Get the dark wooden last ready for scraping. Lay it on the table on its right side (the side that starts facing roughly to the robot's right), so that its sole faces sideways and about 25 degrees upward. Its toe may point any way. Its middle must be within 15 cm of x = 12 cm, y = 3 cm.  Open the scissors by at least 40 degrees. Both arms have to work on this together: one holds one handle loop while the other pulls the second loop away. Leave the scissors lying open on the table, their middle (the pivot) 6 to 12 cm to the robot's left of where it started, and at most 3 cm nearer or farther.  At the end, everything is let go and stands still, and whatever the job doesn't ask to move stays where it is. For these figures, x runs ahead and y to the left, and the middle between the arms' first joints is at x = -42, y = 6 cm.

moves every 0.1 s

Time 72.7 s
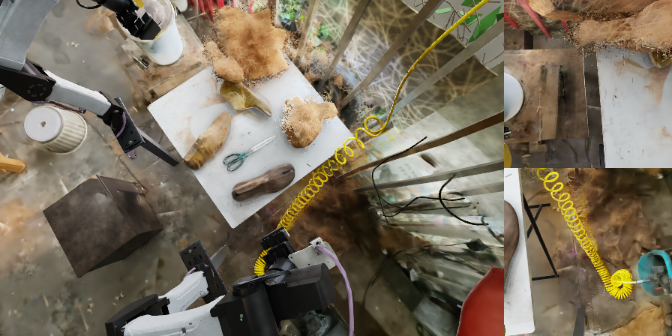C580 R525653227541589523552498415094 L429652381540587528555501417094

R497504506
R494509513
R488515523499500501487
R485517531499501500487
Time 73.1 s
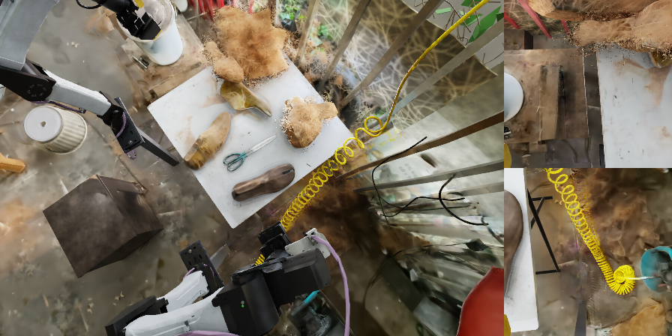C580 R522658232537590522554498416085 L429652381540587528555501417094

R485516532500502499493
R486517531500504499490
R488517530501506499490
R488517532501506498494
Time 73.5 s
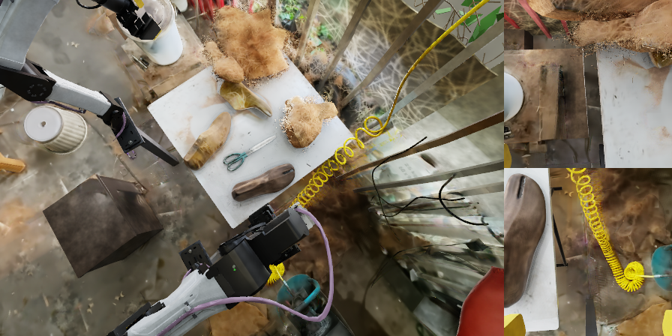C580 R515665244535592521556497418073 L429652381540587528555501417094

R492512524501506498500
R493512524501506498489
R493515526501506499490
R489522532499505500495
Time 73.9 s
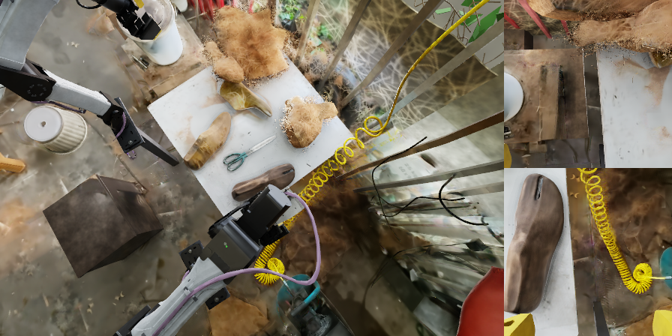C580 R511670252535591520555497417062 L429652381540587528555501417094

R491519526499504500500
R492518526500505500489
R492517527500505499489
R488521533500504500494
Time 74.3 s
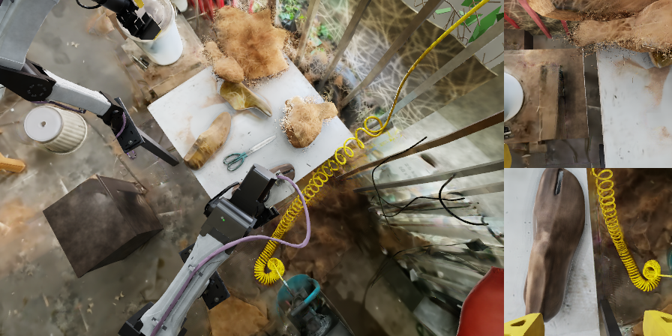C580 R507676262534592519555497417052 L429652381540587528555501417094

R491519527499504500500
R491519526499504500491
R490519527500504499491
R487522532500503499495
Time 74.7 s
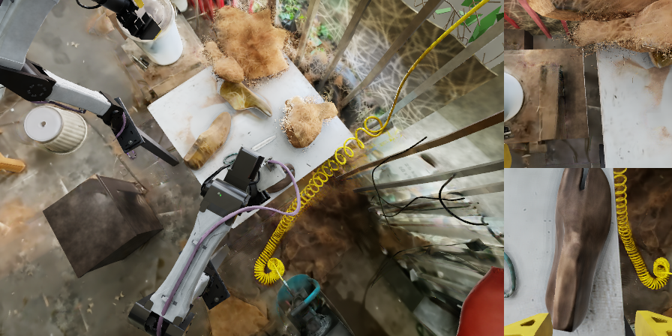C580 R502683271532593517555496417044 L429652381540587528555501417094

R490518526500503499500
R491520525499504500494
R491520526499504499494
R488523532499503499500
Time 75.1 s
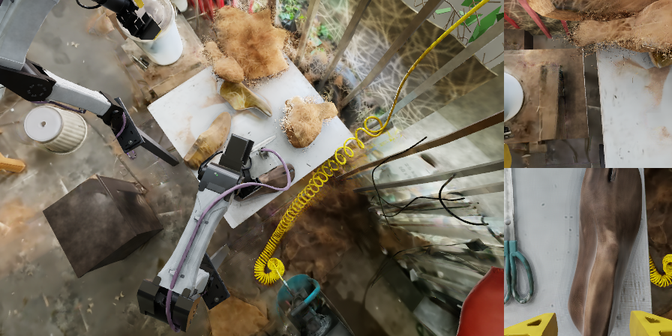C580 R497691279531594514555495416038 L429652381540587528555501417094

R492514525
R493512527502503499500
R493512529502503498500
R490517534502503499500
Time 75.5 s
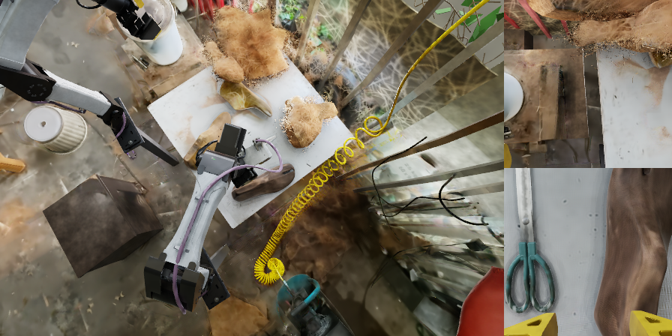C580 R494697287530594514554495416038 L429652381540587528555501417094

R492514525
R493512522501502499494
R495508521501502498494
R494509523
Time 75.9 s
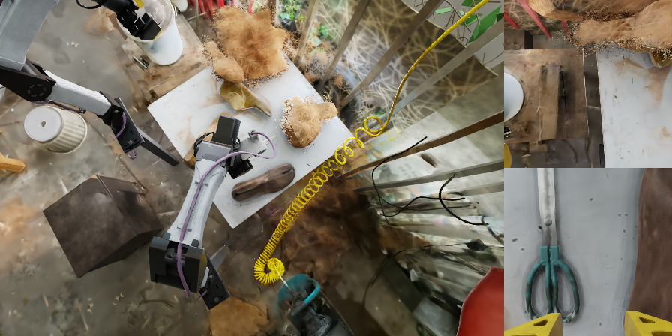C580 R491703293529595513554495416033 L429652381540587528555501417094

R493510520
R495509516
R498505513
R499503512501502498500
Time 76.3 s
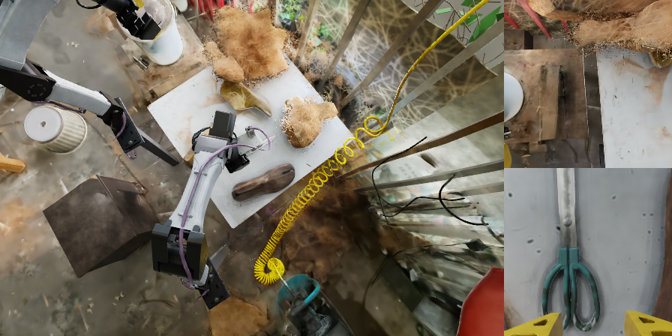C580 R489706298529595513554495416033 L429652381540587528555501417094

R499502510
R498503510
R497504510
R497505510499501499500
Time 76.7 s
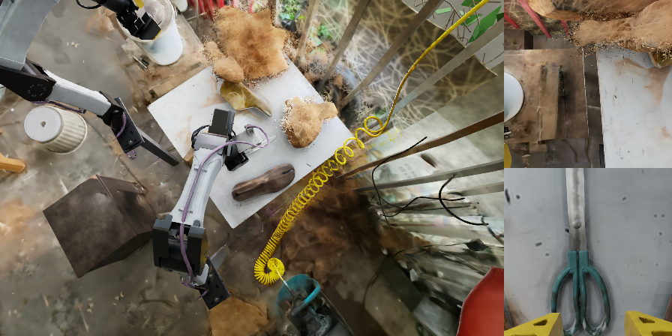C580 R488708300529595513553496415033 L429652381540587528555501417094

R499503508
R500501505
R500499502
R500499502
hold
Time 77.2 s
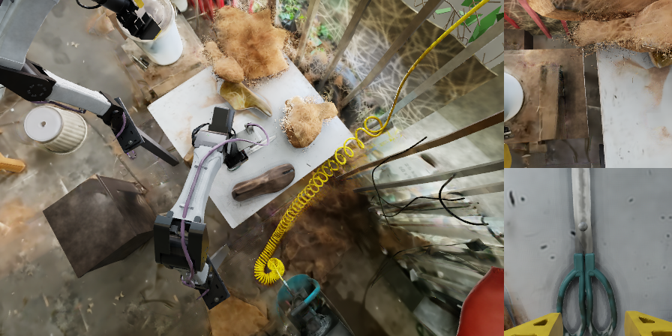C580 R488708301529595513553496415033 L429652381540587528555501417094

hold
hold
hold
R500501498
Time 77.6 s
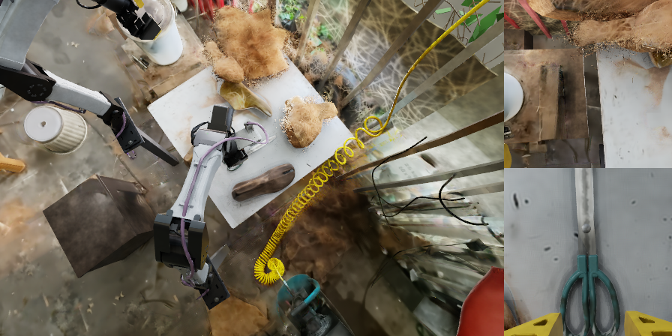C580 R488708302530595513552495415033 L429652381540587528555501417094

hold
hold
hold
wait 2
R498503497500500500495
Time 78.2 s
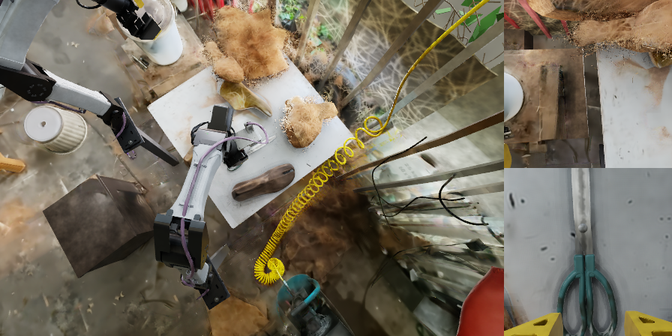C580 R488708301530595512552494415031 L429652381540587528555501417094

R497506494500500501495
R494514486500501502490
R491522478501502504492
R489524476502503505489
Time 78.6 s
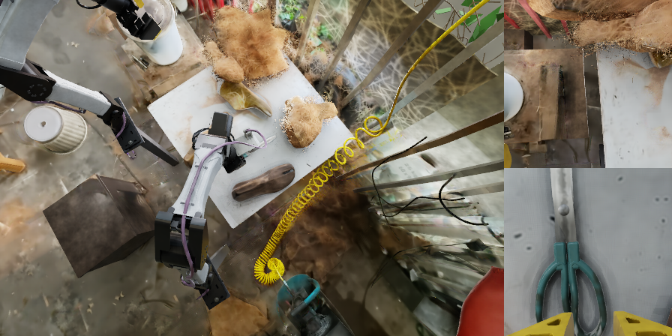C580 R486716295529595507551490415019 L429652381540587528555501417094

R490518482505503505493
R492506495508502504500
R495506502508501504500
R497508504508501503500
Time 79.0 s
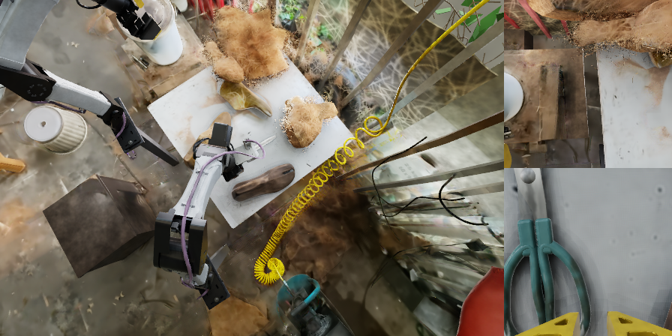C580 R485721292527596507550492413014 L429652381540587528555501417094

R497508503506501503500
R498509501505501503500
R499508502504500503500
R499510501503500503500
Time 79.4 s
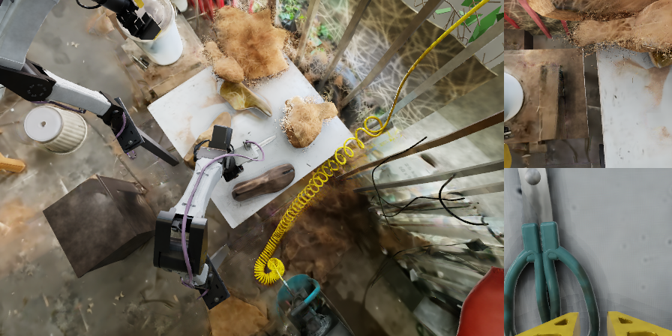C580 R485723293527596510549495413014 L429652381540587528555501417094

R498512499502500503500
R498513498501500503500
R498513496500500503500
R498513496500500503500
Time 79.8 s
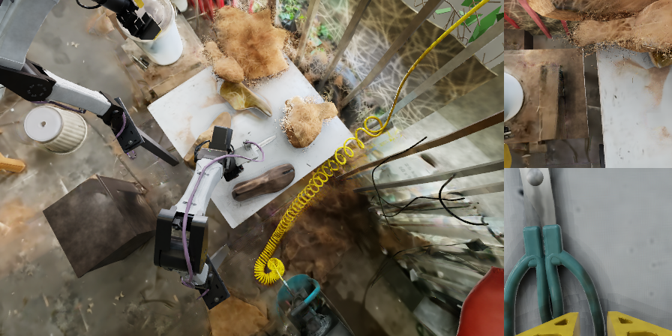C580 R485725293528595512549496413014 L429652381540587528555501417094

R498513496500500503500
R498512496500500503500
R498511496500500503500
R498509496500500503500
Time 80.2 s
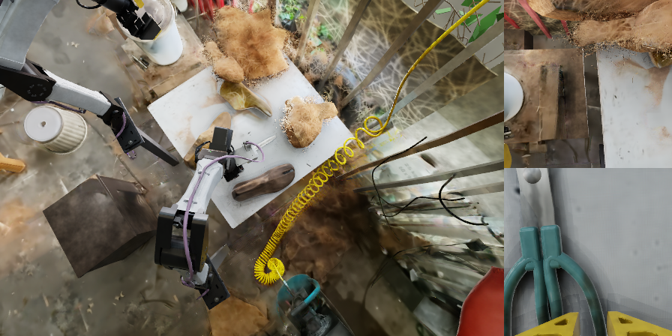C580 R485727293528595512549497413014 L429652381540587528555501417094

R498508496500500503500
R498508495500500503500
R498508495499500503500
R498506496
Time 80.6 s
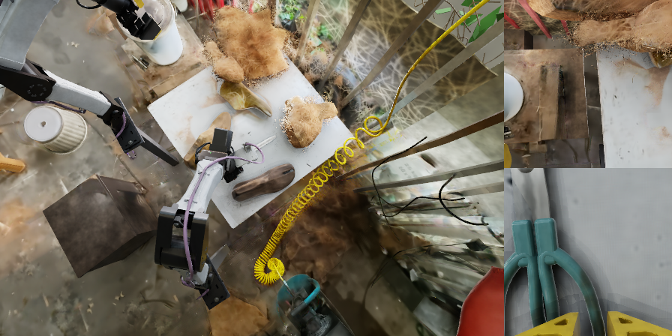C580 R484728293526596512549497413014 L429652381540587528555501417094

R498503499
hold
hold
hold
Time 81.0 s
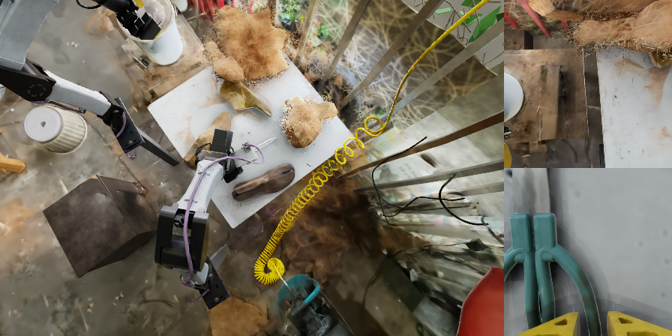C580 R484729293525596512550498413014 L429652381540587528555501417094

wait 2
R501501499
R501503499
R501502499500500500486
R501502500500500500486
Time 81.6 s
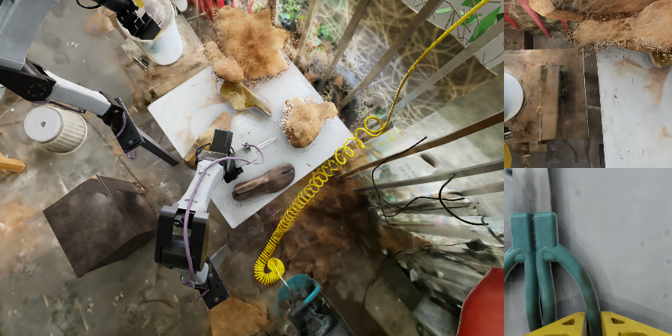C580 R484729293525596512550498413008 L429652381540587528555501417094

R501501499500500500493
R501501499500500500493
R501501499500500500493
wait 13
R501498500 L505503494498500498500
R501495501501500499493 L510507489495501497500
R501487502502500499493 L517513479491501494490
R502479503503500499493 L524516471488501491490
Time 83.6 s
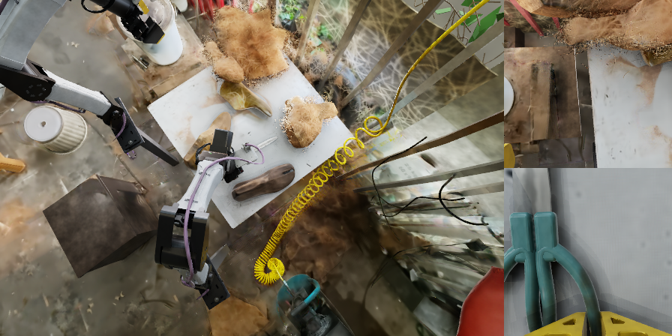C580 R484729293525596512550498413007 L432655377541588523554496416088

R502473504504500499493 L525515469487501489495
R502461505503500499493 L527512468487500487491
R502450507504500499493 L529511468486500486492
R502441511504499499493 L531512466485500486495
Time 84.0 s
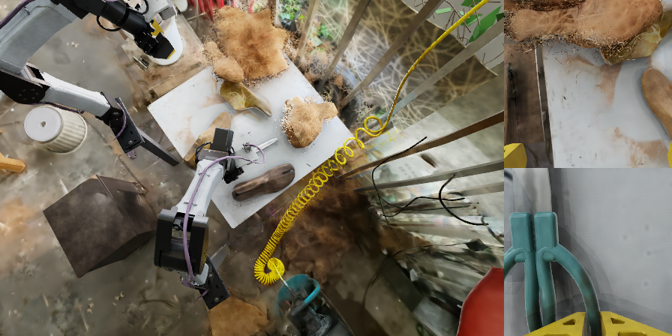C580 R484724292524597510549497413007 L439662367549587510551481416077

R502449511505499499493 L524506476488499488500
R504455509506499500493 L525506477488499488491
R505460507507498501493 L527506475488499487492
R507457509508498501493 L529510469486500487500
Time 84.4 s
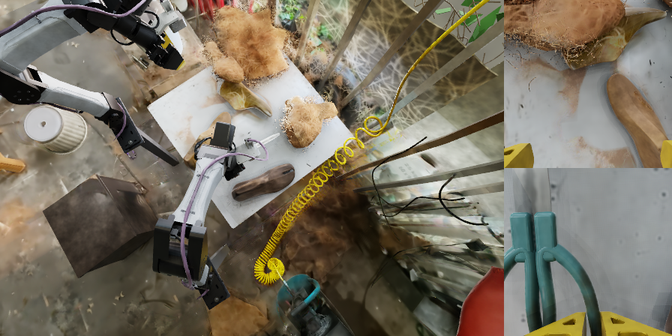C580 R485717293523597511549499413007 L446667359556583500548467419069

R505459512509498500493 L523505475489500489500
R507460518514497501493 L525504476489500488491
R508463520517496502493 L527504474488500487491
R512464522520495503493 L530509469486500486495
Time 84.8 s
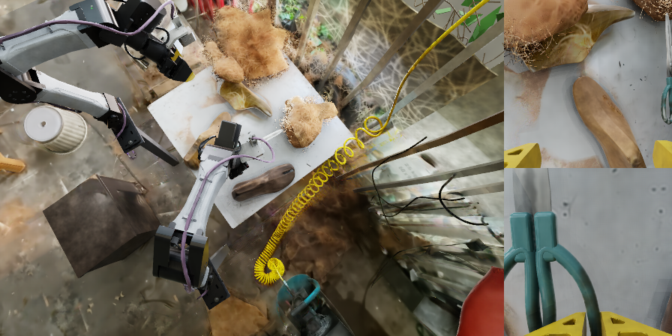C580 R488712295519596518549506413007 L453673351562578490544455423061

R510468521518496501493 L524504476488500488500
R508469521519495501493 L526502477488500487492
R507470523520494501493 L529500475487500486492
R510468525523494502493 L531506470486501486495
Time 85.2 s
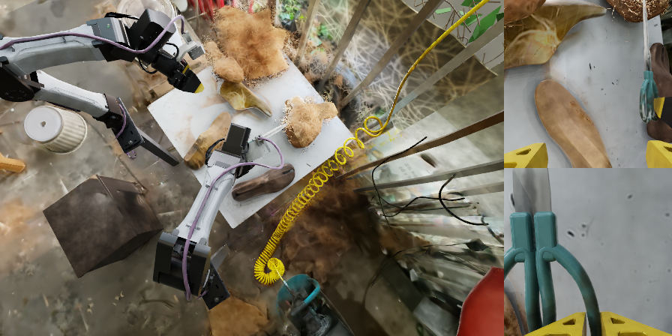C580 R491710298515594529551518416007 L460678343568571481540442429053

R509468523520495501493 L525502476488501488500
R509465525521495500493 L527502478488500487491
R508464527521494500493 L530503475487500487491
R509464527523494501493 L532509470485501487495
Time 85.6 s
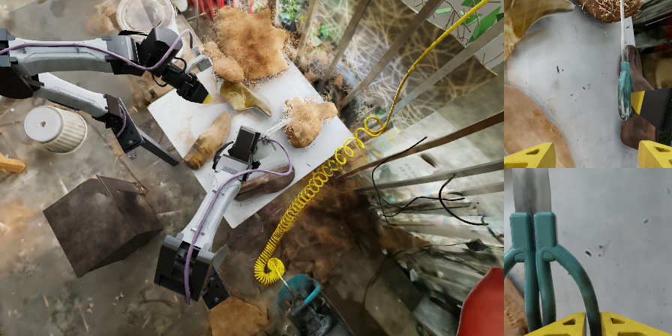C580 R495708301511591541551530419007 L467682334573562472534431436045

R508465523520495500493 L526505476488501489500
R505466520518495499493 L525500480489500488493
R502467519515495498493 L525495482490500487493
R501467518515496497493 L524498482490501488500
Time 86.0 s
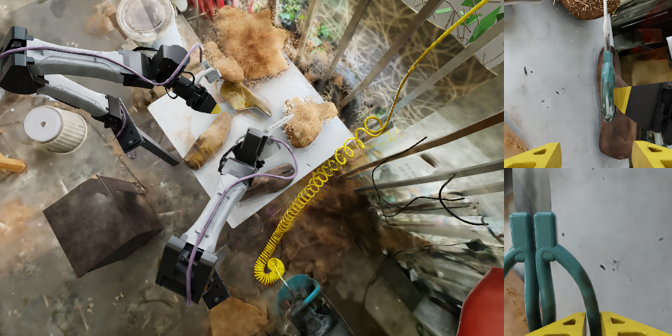C580 R497707303508587548551538423007 L473686328577554466528423443038

R502468517514497497493 L520500482491502490500
R502469515513497497493 L517498486492501491500
R503469514512497497493 L514495488493501492500
R502469513511498497493 L511495490494501493500
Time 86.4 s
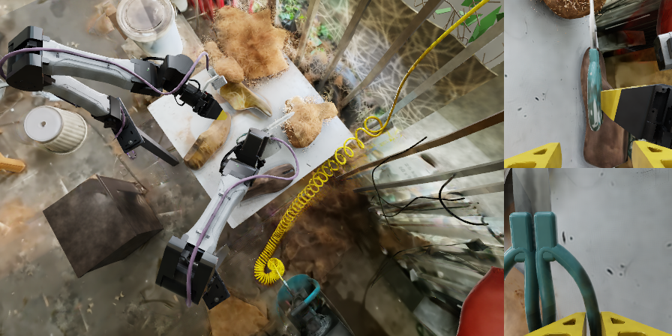C580 R497706304507586551551541424007 L478688324580547462524418448038

R502470512510498497493 L509496491495501494500
R501470512510498496493 L508498491496501495500
R501470512510498496493 L507500491496501495500
R501473512509498496493 L507501491496501496500
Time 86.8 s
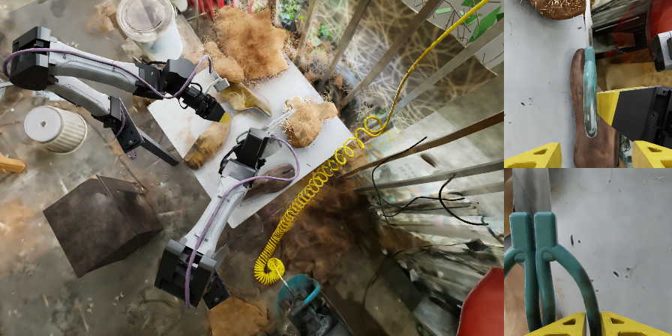C580 R497703305507584554552543426007 L480688321581543461521415451038

R501480510507498497493 L506501493496501496500
R500489507504499499493 L504498496497501497500
R500495505 L502497497498501497500
R500497503 L501497497
